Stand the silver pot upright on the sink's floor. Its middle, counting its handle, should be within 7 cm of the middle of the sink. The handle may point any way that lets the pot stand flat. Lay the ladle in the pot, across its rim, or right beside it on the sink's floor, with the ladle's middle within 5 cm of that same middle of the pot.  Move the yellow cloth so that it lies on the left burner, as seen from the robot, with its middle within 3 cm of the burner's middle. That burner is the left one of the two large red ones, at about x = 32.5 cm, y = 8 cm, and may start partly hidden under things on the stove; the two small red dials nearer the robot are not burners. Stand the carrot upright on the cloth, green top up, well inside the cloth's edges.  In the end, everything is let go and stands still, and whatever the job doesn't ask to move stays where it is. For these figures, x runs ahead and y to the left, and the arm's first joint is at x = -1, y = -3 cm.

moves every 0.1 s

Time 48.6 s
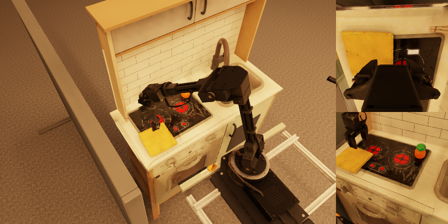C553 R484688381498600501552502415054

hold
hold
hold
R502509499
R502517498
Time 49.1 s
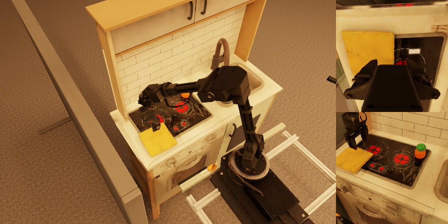C553 R484689381499600501551502414054

R502519497
R502517497
R502513498
R502511499
R501506499500501500460
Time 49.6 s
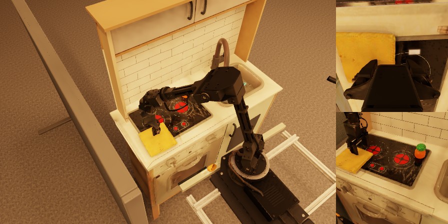C553 R484694381499600501552502414047

R501505499500500500460
R501504499500500500460
R501503499499500500479
R502504498499500499492
R502503499500500500492
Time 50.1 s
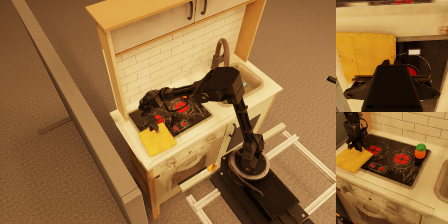C553 R484695381499600501551502414009

R502503499500500500492
R501495499
R501487499
R500483500
R500481500
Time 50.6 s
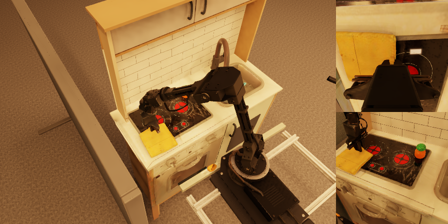C553 R484694380500600500551500414009

R498485501
R497489501
R498493501
R498493501
R498493501
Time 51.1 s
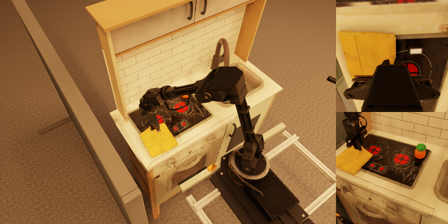C553 R485692380501600500551500414009

R498493502
R499495501
R499497500
hold
hold
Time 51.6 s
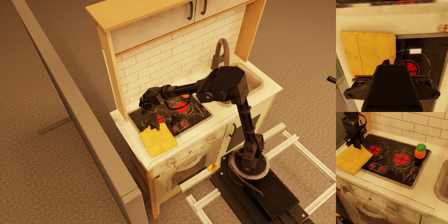C553 R485691380500600500551500414009

hold
R499500513
R498501526
R497502536
R501506537
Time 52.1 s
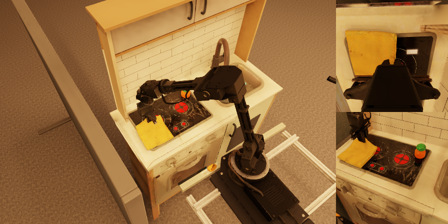C553 R481688388498600502552503415009

R503508530
R502507524
R502507521
R502507519
R502507516
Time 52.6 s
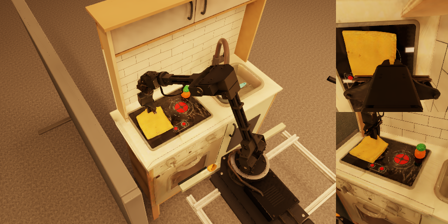C553 R481689398498600502551503414009

R502507513
R503506510
R503508508
R503510506
R502512505
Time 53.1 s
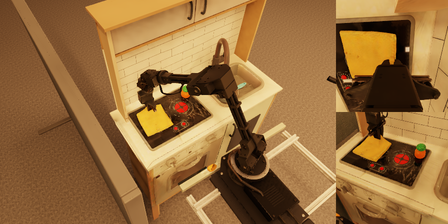C553 R481691401499600501551502414009

R502512506
R502510505
R503507504499500499517
R502505504499500499517
R501505504500499500513
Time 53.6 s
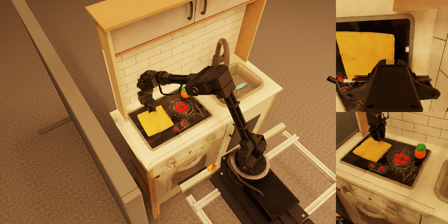C553 R481692401499600501551501414024

R502505503
R503505503
R502504502
R501503501
hold
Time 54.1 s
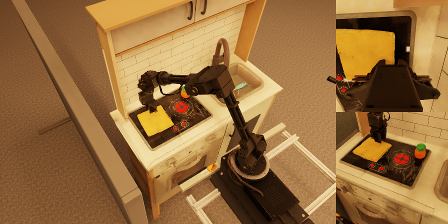C553 R482694402500600500552500414025

hold
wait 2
R504488502
R508477505
R518479511500501500510
R526480517501501501510
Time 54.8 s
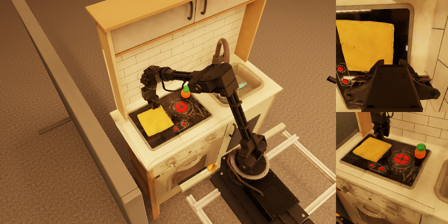C553 R485689405500600501553501415032

R531482519501501501506
R534486518500502500510
R533486518500501500509
R533487518500501500505
R531488516500502500510
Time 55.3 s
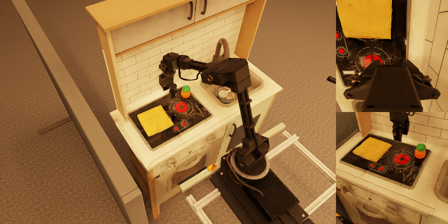C553 R499684414499600501553501415043

R527490513500502500509
R523491510500501500505
R518492508
R515493506
R510494504
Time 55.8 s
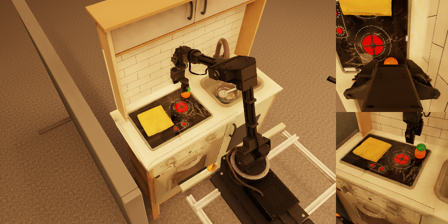C553 R510682420500600500552500414052

R508495503
R507497503
R507498503
R507498502
R508498502
